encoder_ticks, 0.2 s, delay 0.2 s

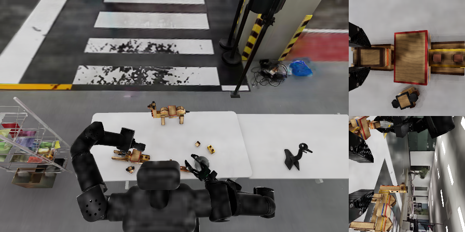R joints -3 -66 69 -95 -27 -56 -18, 314 -171 247, 77 64 -1, 64 -77 1, 47. L joints -103 28 -145 -100 42 46 -27, 426 286 116, 5 25 -97, -98 19 0, 31. Camera -94 -38 1429, 53 -4 -85, -4 -100 2
2016,1300,2838,964,1738,1411,1840,47,872,2370,404,912,2521,2575,1739,31

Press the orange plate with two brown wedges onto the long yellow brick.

2016,1300,2838,964,1738,1411,1840,48,882,2365,406,920,2522,2575,1742,16
